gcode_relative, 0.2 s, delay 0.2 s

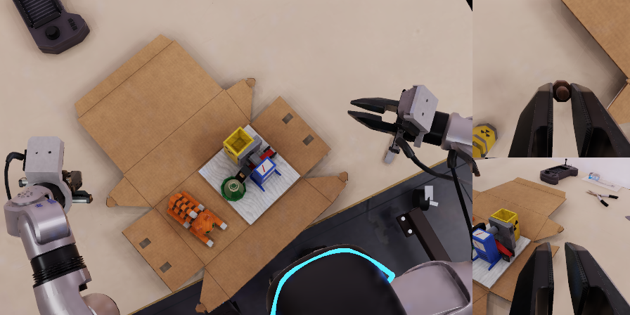R 272 -202 159, 67 70 -24, 73 -68 5, 13. L 377 252 70, 41 -25 -88, -41 -91 6, 15. Camera 123 67 918, 20 -9 -98, -41 -91 0

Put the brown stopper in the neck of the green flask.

T1 G91 G1 X4.8 Y24.3 Z-0.6 A1.9 B-4.9 C5.3 S28.5
T2 G91 G1 X-6.0 Y-17.3 Z7.7 A-7.3 B0.0 C-0.6 S0.0
